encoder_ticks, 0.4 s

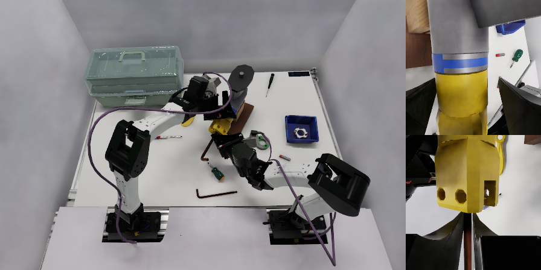R joints 55 84 27 42 33 88, 285 -9 151, 92 34 -21, -13 -25 -96, 10. L joints -34 111 84 -12 27 -33, 376 -56 154, 33 -76 -56, -38 -65 66, 81. Camera -167 25 946, 50 2 -87, -1 -100 -2
2671,3004,2359,2526,2429,3047,10,1664,3311,3006,1912,2354,1676,81

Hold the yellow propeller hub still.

2671,3004,2359,2526,2429,3047,0,1661,3293,3011,1869,2332,1701,81
